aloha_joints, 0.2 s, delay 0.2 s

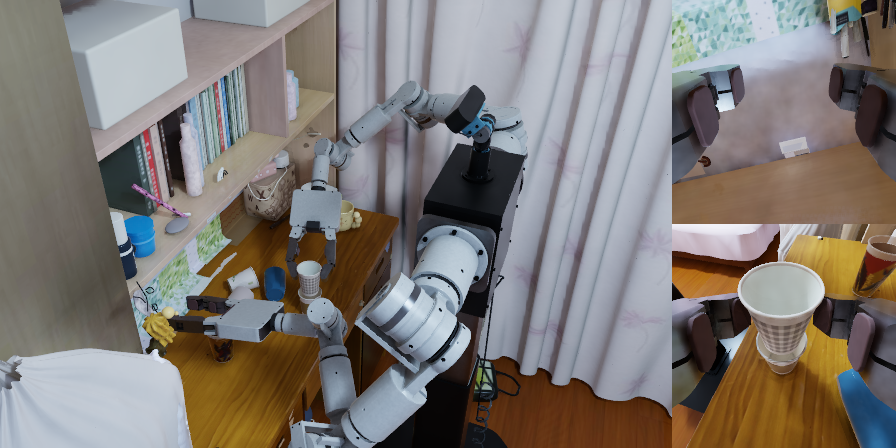R joints -16 58 148 57 -11 62 -124, 468 -82 145, -24 80 -55, 96 27 -3, 66. L joints 56 72 139 107 30 -69 -47, 697 252 202, 98 8 -15, -4 96 27, 101. Torso joints 290. Base. Camera -198 1271 1369, 32 -76 -56, -92 -39 0
[0.980, 1.248, 2.430, 1.862, 0.528, -1.201, -0.823, 0.99, -0.286, 1.020, 2.575, 1.002, -0.188, 1.090, -2.159, 0.66, 0.290, 0.000, 0.000, 0.000]

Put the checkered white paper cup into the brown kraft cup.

[0.980, 1.248, 2.430, 1.862, 0.528, -1.201, -0.823, 0.99, -0.279, 1.033, 2.527, 0.990, -0.132, 1.090, -2.192, 0.65, 0.290, 0.000, 0.000, -0.001]
